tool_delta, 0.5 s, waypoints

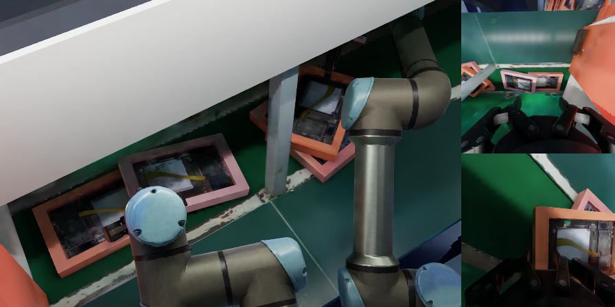R 321 1199 1137, -8 96 -26, -37 -28 -89, 57. L -164 836 429, -23 87 44, -87 1 -49, 88. Camera 1275, 0 83 56, 100 0 0

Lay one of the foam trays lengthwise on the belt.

R500499504500500500443
